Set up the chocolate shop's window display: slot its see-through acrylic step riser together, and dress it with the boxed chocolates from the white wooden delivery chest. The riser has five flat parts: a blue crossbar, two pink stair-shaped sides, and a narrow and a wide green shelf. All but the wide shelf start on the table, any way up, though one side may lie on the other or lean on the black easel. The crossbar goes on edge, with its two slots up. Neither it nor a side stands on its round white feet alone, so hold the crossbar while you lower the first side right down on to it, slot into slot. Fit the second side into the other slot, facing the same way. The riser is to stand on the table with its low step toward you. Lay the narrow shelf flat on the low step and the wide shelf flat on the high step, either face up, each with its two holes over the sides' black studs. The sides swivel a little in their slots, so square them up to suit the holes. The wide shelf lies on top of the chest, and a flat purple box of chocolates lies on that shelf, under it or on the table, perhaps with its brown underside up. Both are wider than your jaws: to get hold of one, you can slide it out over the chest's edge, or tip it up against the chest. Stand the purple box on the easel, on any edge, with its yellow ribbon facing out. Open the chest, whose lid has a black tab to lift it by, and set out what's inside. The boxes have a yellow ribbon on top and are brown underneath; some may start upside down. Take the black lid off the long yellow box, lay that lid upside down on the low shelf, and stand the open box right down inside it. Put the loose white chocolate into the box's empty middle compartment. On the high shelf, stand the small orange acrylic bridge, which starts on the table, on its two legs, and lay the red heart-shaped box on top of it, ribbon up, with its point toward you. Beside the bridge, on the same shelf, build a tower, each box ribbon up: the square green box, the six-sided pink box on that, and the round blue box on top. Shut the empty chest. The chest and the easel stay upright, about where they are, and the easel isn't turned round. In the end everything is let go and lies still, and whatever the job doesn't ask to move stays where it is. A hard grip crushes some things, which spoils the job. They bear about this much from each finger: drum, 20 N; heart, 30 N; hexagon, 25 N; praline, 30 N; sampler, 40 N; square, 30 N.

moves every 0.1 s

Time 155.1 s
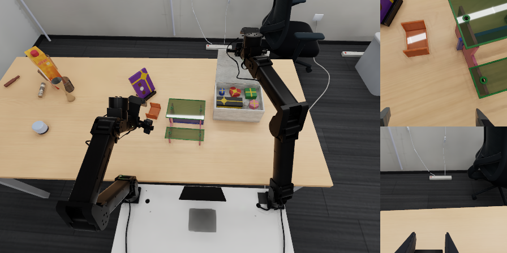C559 R560659456509537592600499491022 L447682367524576561593500463070

R501504507500499500500
R501504507
R501505508
R501505509
R501504506
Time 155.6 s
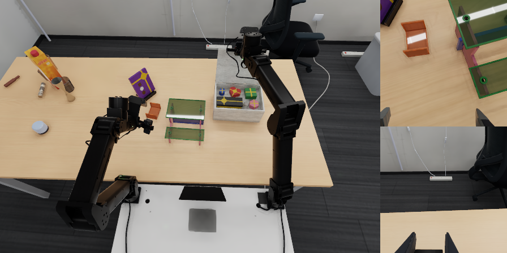C559 R560661459508537593600499491022 L447682367524576561593500463070

R500502503
hold
hold
hold
hold
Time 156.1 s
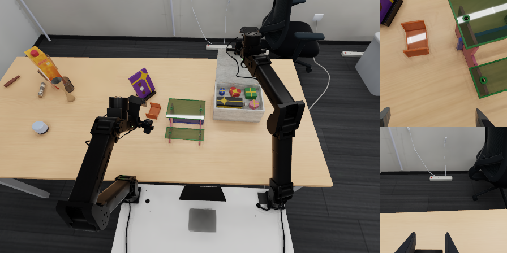C559 R560661460508537593600499491022 L447682367524576561593500463070

R501501500500500501518 L507496500505503502500
R500501500500500501518 L514492500509506504500
R499500500500500501512 L519487500514509506500
R498499499 L521485500516510508500
R497498498 L522484501517510509500
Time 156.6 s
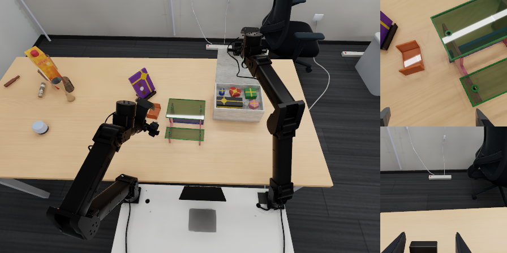C559 R561662460509538592600500490040 L455678366528566570587514452070

R497496497 L521483501518510509500
R498489492 L521483501518510508500
R499483486 L521482501518510508500
R499478479 L522483502518510508500
R499477476 L522482501518510509500
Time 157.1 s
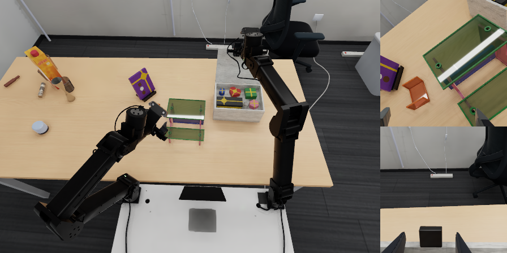C559 R560659454508538592600500492040 L466671366534549580574538445070

R498482474501498499500 L522482501518510509500
R498488474500497498500 L521481501519510508500
R496498477497491496500 L522482500519511508500
R493505480496485494500 L523481500519511508500
R492512482494481493506 L520482500516509507500
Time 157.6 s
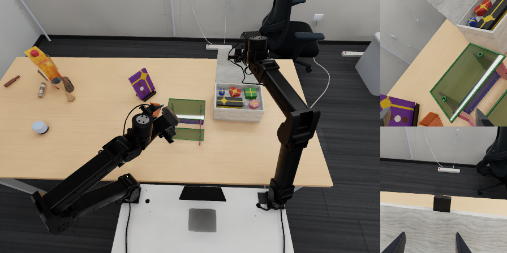C559 R558658444498543590600495505041 L476665365545532584557562446070

R492516482493481492506 L516485501514507506500
R491516482493480492506 L508491501508504503500
R490516481492479492500 L503495501504501501500
R491516481492479492500 L501497500
R492517480493480492500 L501497500
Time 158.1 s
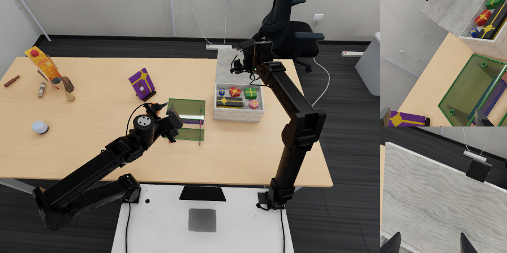C559 R554667436477556579593488535048 L480662365547526584552569449070

R491517480493480492505 L500498500
R491517480493479492505 L500498500
R491517480492479492506 L500498500
R491518481492479492500
R491521480492479492500
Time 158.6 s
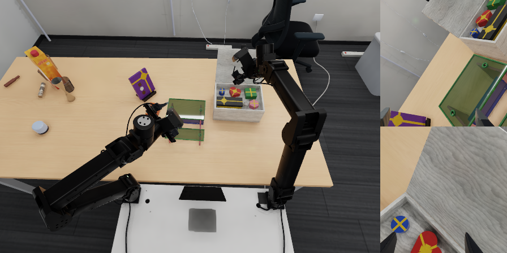C559 R550676427462569562576484563056 L480662365547525584552569450070

R491521479492479492500
R491520480492479492505
R491520479491479493505
R492520478491479493500
R492520477491478493500
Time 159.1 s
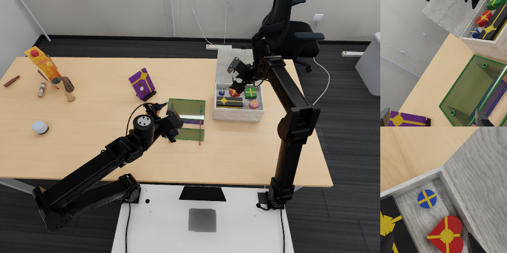C559 R547685419456581539551487585060 L480662365547525584552569450070

R491520478491478493500
R490519477491479493500
R493513482493486496500
R494510484494488497500
R495508487495488498500
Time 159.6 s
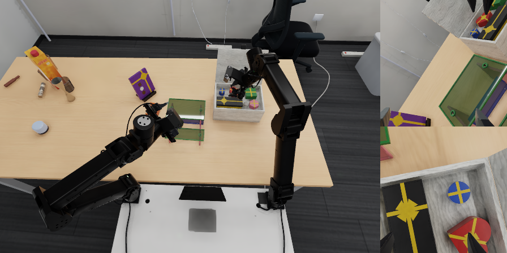C559 R545692413456588520528492596060 L480662365547525584552569450070

R494510486495488498500
R495509487495490498500
R496504491496494499500
R497503492497495499500
R498504491497494499500
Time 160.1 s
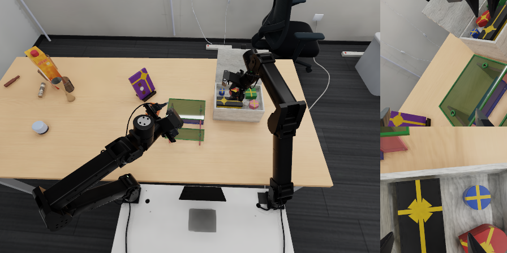C559 R543695410457590511517496598060 L480662365547525584552569450070

R497506490496493499500
R497506490496493498500
R497505491496494498500
R499503493497496499500
R501502494
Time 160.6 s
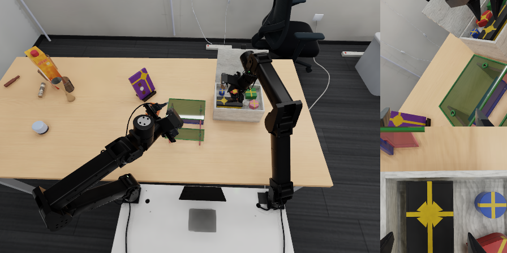C559 R542696408458591505510499600060 L480662365547525584552569450070

R501500496
R501500496
R501500496
R501501496
R500500497
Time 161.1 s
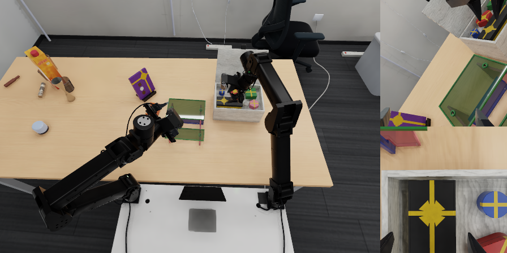C559 R542697408459591504509500600060 L480662365547525584552569450070

hold
hold
hold
hold
R498502500
R497505501
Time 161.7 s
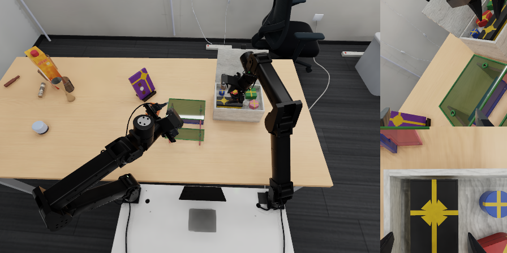C559 R542697407459591503509501600060 L480662365547525584552569450070

R497505501
R496505501
R496506501
R496504501
R495504501
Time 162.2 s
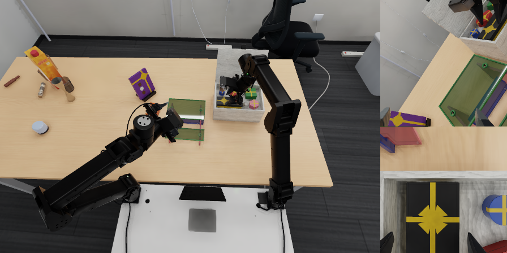C559 R541700407459591502508501600060 L480662365547525584552569450070

R495505501
R496503502
R496503502
R496504501
R496504501
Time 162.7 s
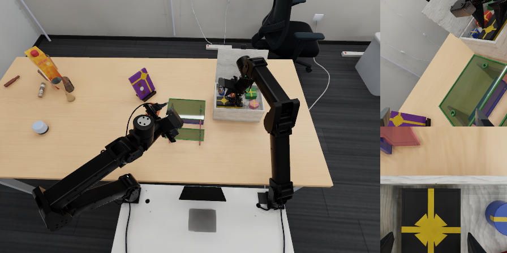C559 R540703407459591502508501600060 L480662365547525584552569450070

R496504501
R496504502501500500500
R497502501
hold
hold
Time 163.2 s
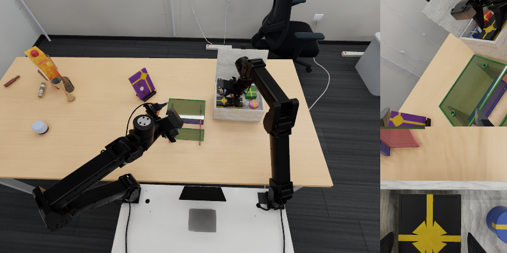C559 R539704408458591503508501600060 L480662365547525584552569450070

hold
R500500501501500500493 L505496498504503502500
R500500501501500500493 L510492495509506504500
R500499500501500500486 L514487492514509506500
R500498500501500500486 L516485492516510508500
R499489500500501500486 L517484491517511508500
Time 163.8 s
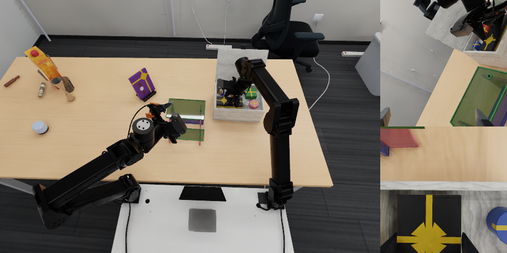C559 R539704408458591503508500600050 L485657363555515582541581458070

R499482499499502501493 L517484491517512508500
R495478495496507504493 L519487495514510507500
R491482490492510507493 L520488500512509506500
R485482488490513510490 L518493507508506504500
R482480488489515512490 L516494511505503501500
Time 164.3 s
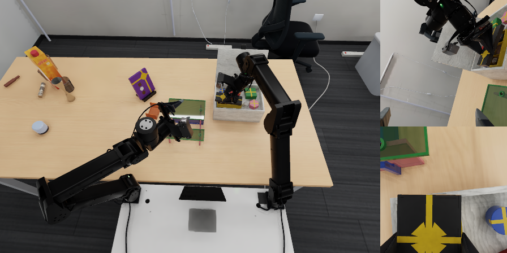C559 R535695406452588503522508597050 L493654363564507576528590468070

R482482488488515512490 L509494507
R482485489488515512490 L504495502
R482484489487514512490 L501495500
R482483489487514513490 L501496500
R482483489486514513490 L501497500
